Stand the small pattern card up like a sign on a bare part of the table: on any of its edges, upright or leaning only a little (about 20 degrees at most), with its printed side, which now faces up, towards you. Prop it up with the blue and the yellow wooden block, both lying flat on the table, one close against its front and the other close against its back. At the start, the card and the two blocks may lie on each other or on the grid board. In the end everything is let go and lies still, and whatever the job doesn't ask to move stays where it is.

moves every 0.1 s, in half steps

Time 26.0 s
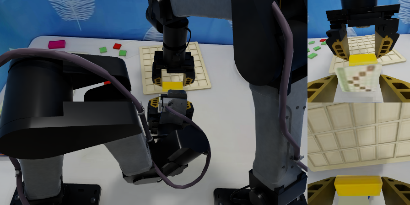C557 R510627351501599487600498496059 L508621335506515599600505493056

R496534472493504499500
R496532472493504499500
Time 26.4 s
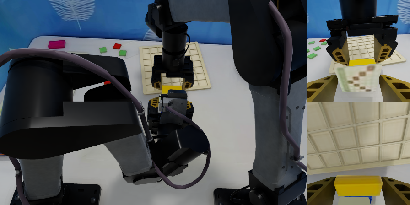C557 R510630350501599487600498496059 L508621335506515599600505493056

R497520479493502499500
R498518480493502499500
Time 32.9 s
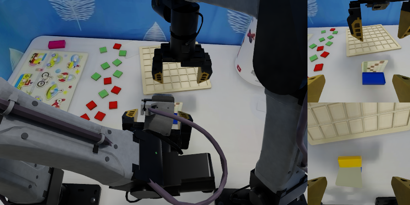C557 R514614344502598482600497496088 L500611319505534594600503493092

R501488506
hold
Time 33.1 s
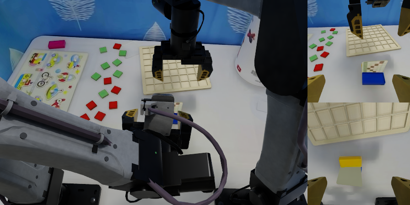C557 R514613345502599483600498496088 L500611319505534594600503493092

hold
hold
hold
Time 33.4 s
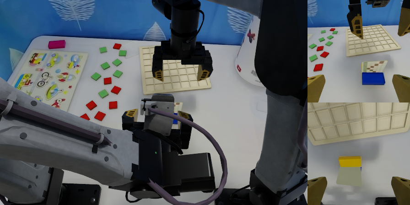C557 R515613345502599483600498496088 L500611319505534594600503493092

hold
hold
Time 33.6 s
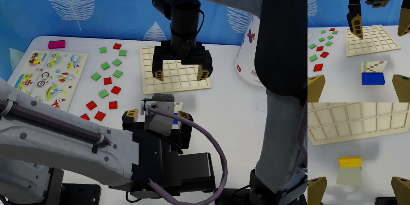C557 R515613345502599483600498496088 L500611319506534594600503493092

hold
hold
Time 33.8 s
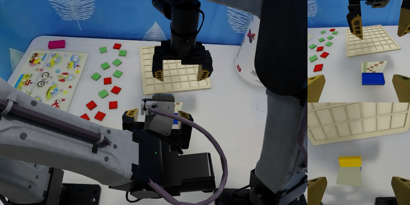C557 R515613345502599483600497496088 L500611319505534594600503493092

hold
hold
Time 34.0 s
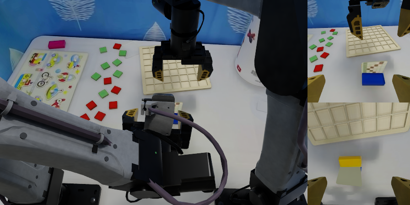C557 R515613345502599483600497496088 L500610319505534594600503493092

hold
hold
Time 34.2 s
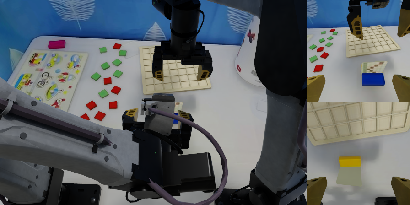C557 R515613345502599483600497496088 L500610319505533594600503493092

hold
hold
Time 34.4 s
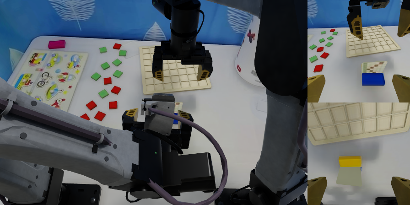C557 R515613345502599483600497496088 L500610319505533594600503493092

done
